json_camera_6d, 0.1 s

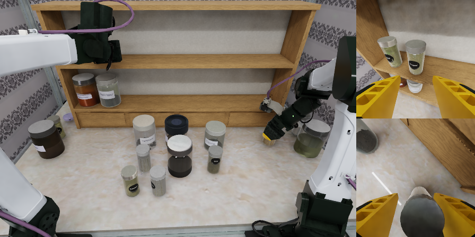R 341 48 764, -39 57 73, 65 -39 65, 67. L -245 -214 659, -30 -28 91, 95 -16 26, 59. Camera 530, 0 -82 -57
{"right": {"position": [0.341, 0.048, 0.764], "rotation": [-0.658, -0.722, 0.214, 0.646, -0.395, 0.653], "gripper": 0.067}, "left": {"position": [-0.245, -0.214, 0.659], "rotation": [-0.075, -0.947, -0.312, 0.951, -0.162, 0.264], "gripper": 0.059}}

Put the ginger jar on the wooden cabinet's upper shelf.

{"right": {"position": [0.352, 0.006, 0.724], "rotation": [-0.597, -0.773, 0.212, 0.703, -0.378, 0.602], "gripper": 0.067}, "left": {"position": [-0.245, -0.214, 0.659], "rotation": [-0.075, -0.947, -0.312, 0.951, -0.163, 0.264], "gripper": 0.060}}
